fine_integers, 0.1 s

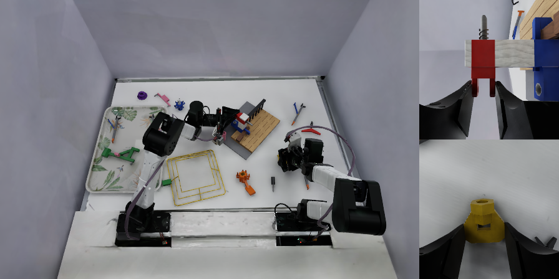R 262 -280 20, 65 30 -70, 42 -91 0, 50. L 441 -69 112, -7 -100 0, 0 0 -100, 27. Camera -173 54 959, 50 0 -87, -1 -100 0
26227,-28031,1950,-26863,-5891,-11368,4955,44072,-6937,11203,-709,-21806,21868,2678

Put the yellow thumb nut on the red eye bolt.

26540,-28062,3701,-26805,-5934,-11595,745,44080,-6939,11188,-697,-21811,21871,0
